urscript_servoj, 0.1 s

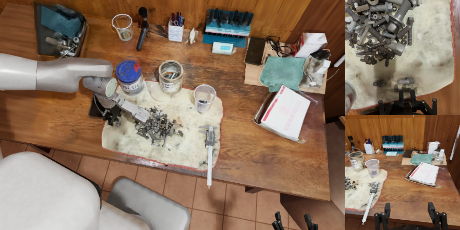R joints -45 15 69 -121 35 25 68, 252 -440 250, 90 35 -27, 36 -93 -2, 70. L joints -109 44 128 -106 -41 48 -48, 371 199 71, 0 0 -100, -100 0 0, 12. Camera 118 -151 949, 36 16 -92, 41 -91 0
servoj([-0.7792, 0.2684, 1.2093, -2.1114, 0.6190, 0.4349, 1.1939]) # right
rq_move(0) # right
servoj([-1.8997, 0.7723, 2.2313, -1.8535, -0.7218, 0.8463, -0.8401]) # left
rq_move(209) # left

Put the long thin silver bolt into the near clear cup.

servoj([-1.8957, 0.7590, 2.2284, -1.8524, -0.7080, 0.8443, -0.8489]) # left
rq_move(212) # left
